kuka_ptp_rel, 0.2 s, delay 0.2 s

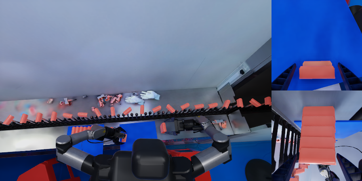R joints -60 -82 97 -82 2 -61 131, 302 -216 114, 0 85 -53, -100 -3 -5, 82. L joints -42 82 -76 -118 -70 -31 -12, 219 145 41, -8 -64 -77, -99 12 0, 86. Camera 58 26 1291, 45 2 -89, 2 -100 -1

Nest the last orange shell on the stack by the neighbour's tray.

R: PTP_REL {A1 -0.24, A2 -0.40, A3 0.06, A4 -0.31, A5 0.09, A6 -0.12, A7 0.20}
R: GRIP(101.8)
L: PTP_REL {A1 -3.66, A2 -0.03, A3 -2.35, A4 -3.22, A5 -9.20, A6 -0.42, A7 -11.60}
L: GRIP(73.1)
